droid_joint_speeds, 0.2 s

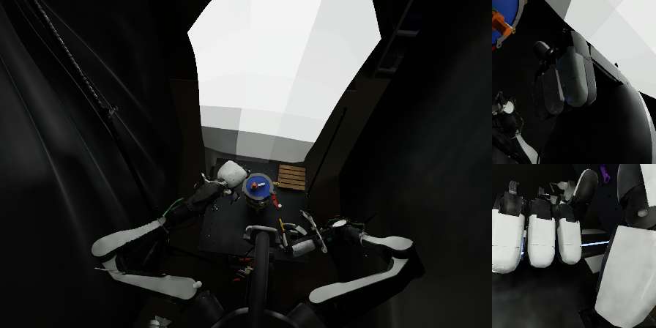R joints -50 -53 62 -85 75 -111, 305 -94 100, 43 50 -75, 77 -64 2, 26, tips 38 99 68, 41 47 73, 22 74 4, 36 74 -10, 49 73 -28. L joints 2 -38 36 -84 -15 152, 428 88 227, 14 -51 -85, 87 -34 35, 65, tips 22 -116 86, 21 -25 88, 23 -73 23, 40 -70 13, 57 -68 2. Camera -108 38 1168, 56 4 -83, 11 -99 3

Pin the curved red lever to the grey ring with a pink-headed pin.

[-0.38, -0.50, 0.38, 0.21, -0.08, -0.42, 0.64, 0.000, 0.000, 0.000, 0.000, 0.000, 0.000, 0.000, 0.000, 0.000, 0.000, 0.000, 0.000, 0.000, 0.000, 0.000, 0.00, 0.00, 0.00, 0.00, 0.00, 0.00, 0.25, 0.000, 0.000, 0.000, 0.000, 0.000, 0.000, 0.000, 0.000, 0.000, 0.000, 0.000, 0.000, 0.000, 0.000, 0.000]
